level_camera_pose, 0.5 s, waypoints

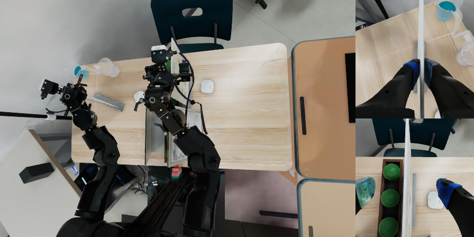R -147 554 227, 3 66 75, 100 -4 -1, 73. L -573 566 138, -69 69 23, 36 5 93, 3. Camera 850, -22 97 5, 97 22 0
R463639307503566575600496499073 L357642285431569523536505593003

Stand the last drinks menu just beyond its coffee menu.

R478626298503549587600496499077 L367631288437570534552505585000
